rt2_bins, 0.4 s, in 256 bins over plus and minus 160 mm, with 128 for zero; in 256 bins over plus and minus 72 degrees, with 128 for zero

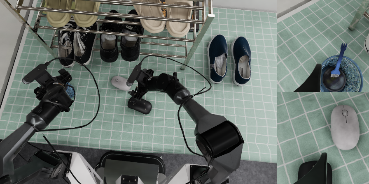R 353 14 82, 20 55 -81, 94 -35 0, 81. L 306 337 170, 47 51 -71, 74 -67 1, 81. Camera 75 -18 869, 30 2 -95, 10 -100 1

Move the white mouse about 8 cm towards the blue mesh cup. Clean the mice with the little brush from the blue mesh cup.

0 135 148 102 128 129 131 47 143 142 111 129 130 127 178
